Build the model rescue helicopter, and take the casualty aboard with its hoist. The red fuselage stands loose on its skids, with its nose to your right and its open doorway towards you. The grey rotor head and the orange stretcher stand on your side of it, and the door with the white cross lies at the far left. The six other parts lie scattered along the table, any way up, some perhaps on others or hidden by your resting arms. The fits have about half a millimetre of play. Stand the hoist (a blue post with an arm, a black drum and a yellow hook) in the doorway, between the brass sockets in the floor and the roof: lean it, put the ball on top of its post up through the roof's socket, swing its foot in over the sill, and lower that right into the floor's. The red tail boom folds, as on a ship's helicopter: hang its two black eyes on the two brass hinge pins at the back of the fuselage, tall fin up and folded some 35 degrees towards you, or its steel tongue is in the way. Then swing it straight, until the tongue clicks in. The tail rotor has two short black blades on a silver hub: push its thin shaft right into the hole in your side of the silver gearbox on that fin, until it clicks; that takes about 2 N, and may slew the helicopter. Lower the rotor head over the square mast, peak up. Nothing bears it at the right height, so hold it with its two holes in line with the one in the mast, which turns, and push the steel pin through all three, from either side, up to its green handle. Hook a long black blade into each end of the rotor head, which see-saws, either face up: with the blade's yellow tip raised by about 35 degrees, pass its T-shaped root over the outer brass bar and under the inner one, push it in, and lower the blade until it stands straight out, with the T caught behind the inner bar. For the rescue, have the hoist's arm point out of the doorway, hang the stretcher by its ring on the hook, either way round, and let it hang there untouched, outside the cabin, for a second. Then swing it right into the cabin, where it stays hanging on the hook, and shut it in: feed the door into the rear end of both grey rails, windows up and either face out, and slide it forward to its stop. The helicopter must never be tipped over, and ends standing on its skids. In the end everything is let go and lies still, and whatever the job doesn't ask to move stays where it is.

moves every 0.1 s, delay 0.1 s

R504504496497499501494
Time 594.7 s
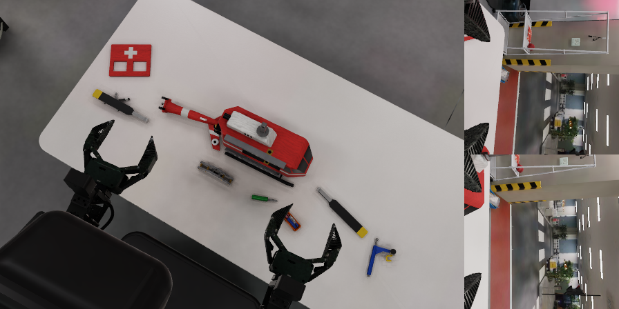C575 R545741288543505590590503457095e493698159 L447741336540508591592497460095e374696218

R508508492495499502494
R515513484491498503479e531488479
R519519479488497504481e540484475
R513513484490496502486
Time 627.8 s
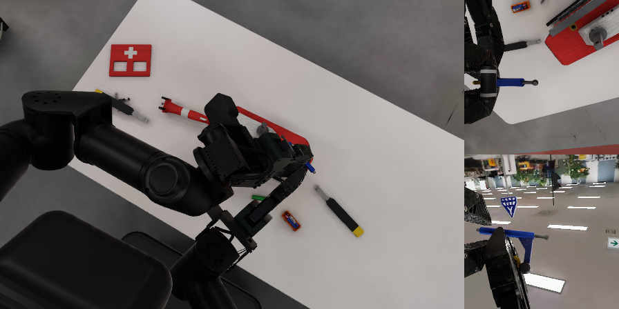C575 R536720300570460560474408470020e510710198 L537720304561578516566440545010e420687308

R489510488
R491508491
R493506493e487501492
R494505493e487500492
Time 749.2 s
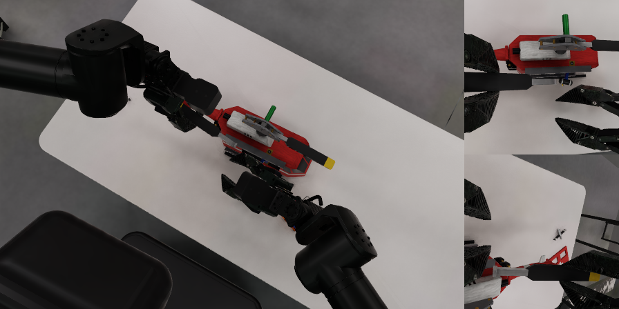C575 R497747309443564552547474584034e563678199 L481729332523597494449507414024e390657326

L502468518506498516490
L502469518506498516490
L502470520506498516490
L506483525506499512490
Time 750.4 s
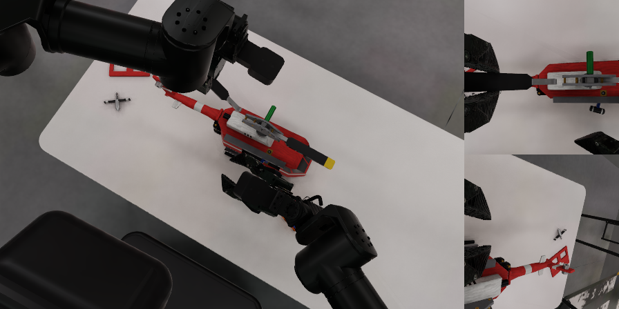C575 R497747309443564552548474584034e563678199 L488723348493600504451500413024e420641329

L505507499
L505506499
L505505499
L505505498
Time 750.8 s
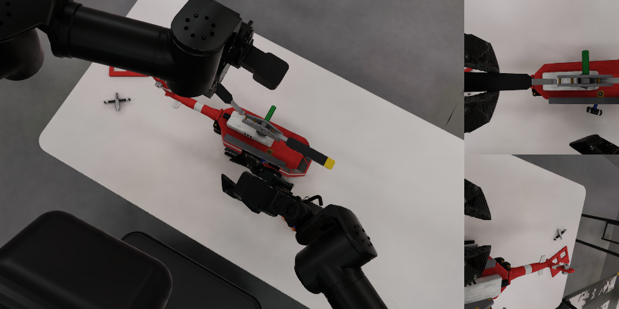C575 R497747309443564552548474584034e563678199 L490725348493600504451500413024e422642328

L504503499
L502501499
hold
hold
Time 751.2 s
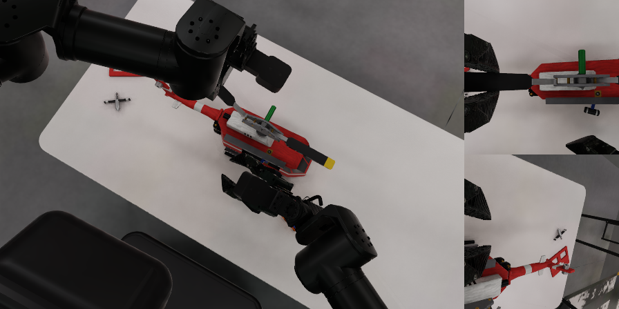C575 R497747309443564552547474584034e563678199 L491726347493600504450500413024e423643328

hold
L500501501
L500502500499499499490
L500505500
L500506500498498498490
L500505499
L500504500
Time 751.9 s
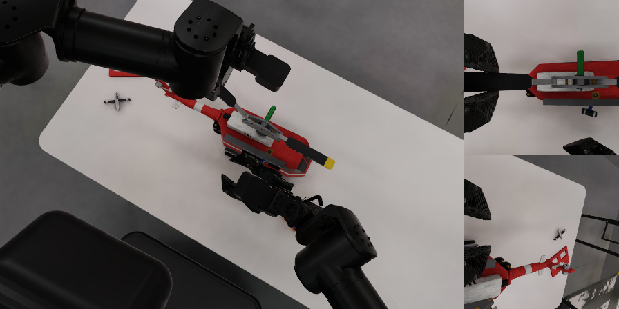C575 R497747309443564552547474584034e563678199 L491728347495600502452500412024e422645327

L502503499
L502503499
L503503498
L503503498
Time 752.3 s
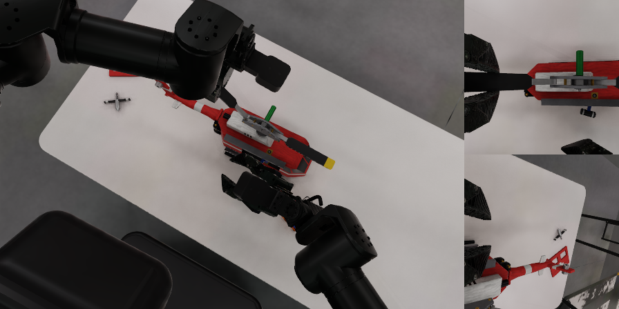C575 R497747309443564552547474584034e563678199 L492729347495600502452499412024e423646327

L503503498
L502502499
hold
hold
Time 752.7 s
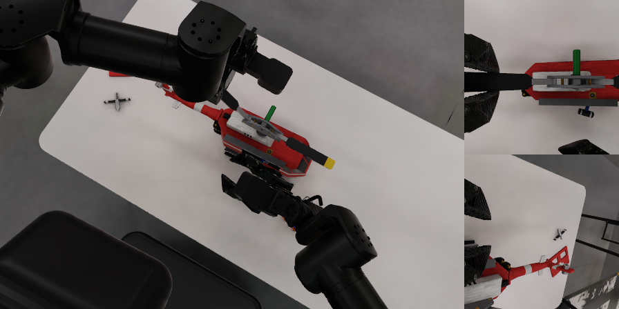C575 R497747309443564552547474584034e563678199 L493730346495600502452499412024e424647327

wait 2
L500501500
L501502500
L503505499499500499490
L504506498499500498490
L503507497499500498490
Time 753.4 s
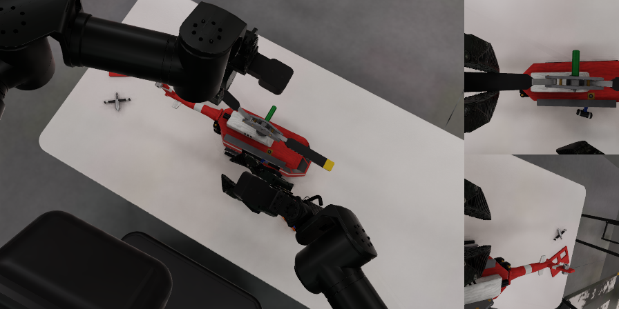C575 R497747309443564552547474584034e563678199 L494732346496600501453499412024e423648327

L504507497498500497490
L503508498497500495490
L501508499496500493490
L498509500495500491490
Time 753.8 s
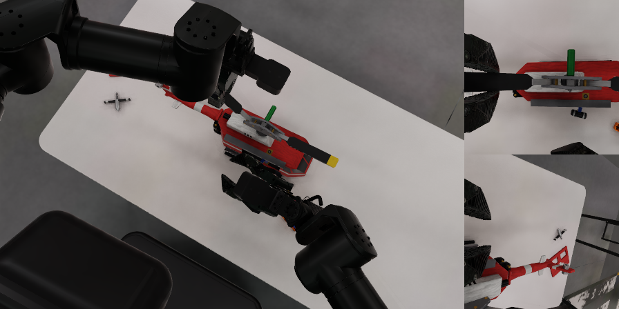C575 R497747309443564552547474584034e563678199 L494735345503600497453499412024e419652327

L498510501494501489490
L497510501493500488490
L495510501493500487490
L495510501493500487490
